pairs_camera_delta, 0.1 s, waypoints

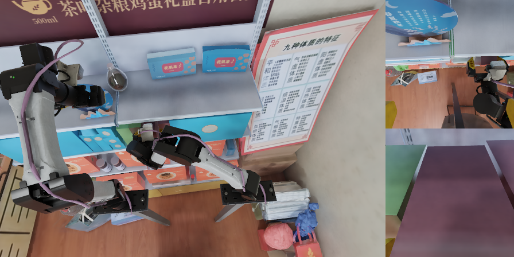R -214 17 1015, -11 -66 74, 99 -11 5, 94. L -353 -90 664, -1 3 100, 99 -11 2, 94. Camera 1093, -2 -47 -88

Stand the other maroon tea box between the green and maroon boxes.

R: position x=+2 y=+4 z=+0 rotation rx=-0.2 ry=+0.4 rz=-0.4 grip=+1 | L: position x=+0 y=+0 z=-1 rotation rx=-0.1 ry=+0.4 rz=+0.0 grip=+1
